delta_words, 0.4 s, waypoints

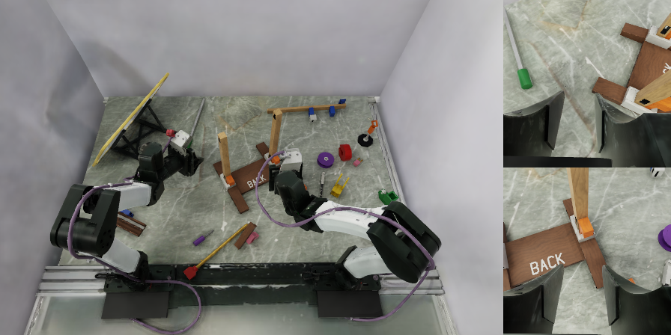R 107 858 490, -12 36 93, 99 -1 13, 50. L -174 856 558, 58 28 76, 80 -5 -60, 39. Camera 963, 1 86 51, 100 -1 0

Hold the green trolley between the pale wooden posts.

R right 64 down 4 near 6 tipnear 5 cw 10 tipright 1 open 1 L left 29 down 23 away 29 tipnear 4 ccw 12 tipleft 3 open 1
